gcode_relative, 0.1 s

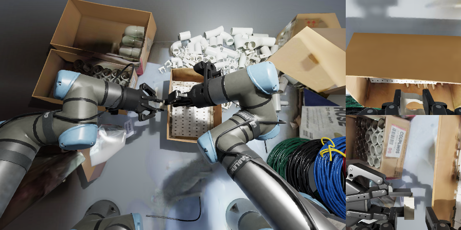R 467 4 189, 0 71 -71, 0 -71 -71, 40. L 465 48 158, -1 -71 -71, 100 0 -1, 31. Camera 330 5 730, 17 -1 -99, -1 -100 1

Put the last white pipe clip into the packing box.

T1 G91 G1 X0.0 Y0.0 Z0.0 A0.0 B0.0 C0.0 S40.3
T2 G91 G1 X0.3 Y-5.2 Z3.6 A0.0 B0.0 C0.0 S0.0
